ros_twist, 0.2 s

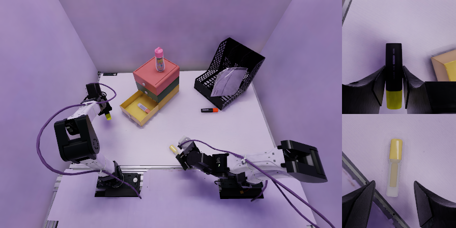R 115 -22 62, 57 60 -56, 73 -69 0, 63. L 378 426 87, 55 31 -77, 50 -87 0, 26. Camera -127 20 854, 52 2 -85, 0 -100 -2

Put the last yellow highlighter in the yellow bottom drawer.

right_twist: {linear: {x: 0.000, y: 0.003, z: 0.007}, angular: {x: 0.02, y: 0.00, z: 0.01}}
right_gripper: {position: 0.064}
left_twist: {linear: {x: 0.000, y: 0.000, z: 0.000}, angular: {x: 0.00, y: 0.00, z: 0.00}}
left_gripper: {position: 0.000}
